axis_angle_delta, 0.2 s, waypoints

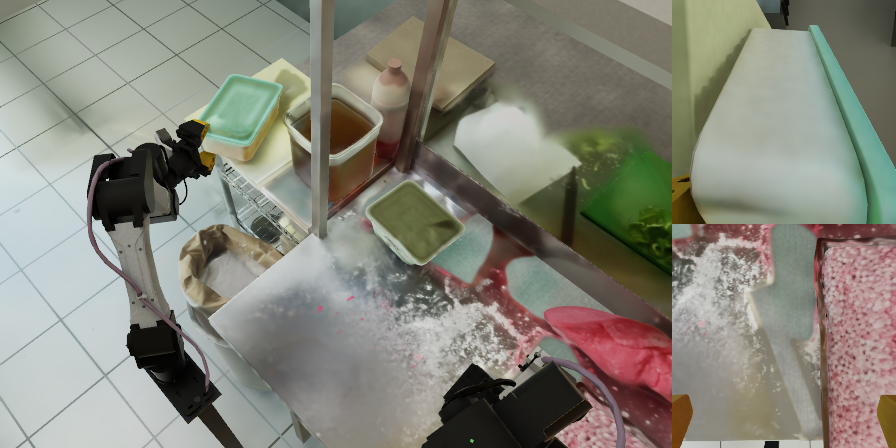R 277 -274 317, 51 0 -86, 0 -100 0, 94. L 379 592 92, 96 26 -7, 6 4 100, 75. Camera -11 -244 1056, 38 39 -84, 72 -70 0

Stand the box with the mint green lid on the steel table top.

right position: 0.0 0.0 0.0; gripper: 9.4
left position: -0.2 -0.1 3.3; rotation: 0.70 -0.72 -0.06 4.4; gripper: 3.5
